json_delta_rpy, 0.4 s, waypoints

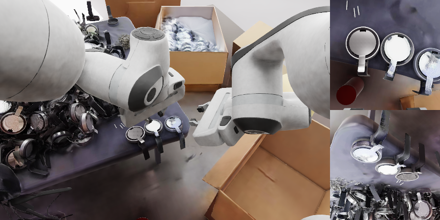R 421 -116 185, 37 73 -57, -89 46 0, 44. L 423 14 173, 0 0 -100, 60 -80 0, 33. Camera 32 -32 696, 62 2 -78, 2 -100 -1

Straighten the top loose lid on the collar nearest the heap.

{"done": true}
